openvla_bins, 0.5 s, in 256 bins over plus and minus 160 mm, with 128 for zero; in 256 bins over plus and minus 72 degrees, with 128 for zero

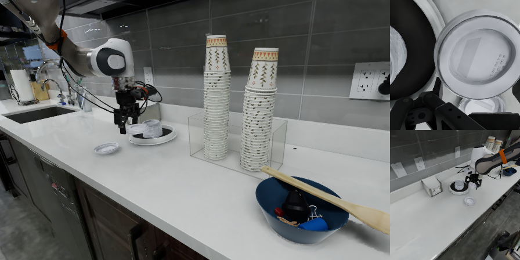R -269 1 839, 3 95 31, -26 30 -92, 84. Camera 358, -5 -94 -34

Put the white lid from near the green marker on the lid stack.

136 102 169 131 116 121 240
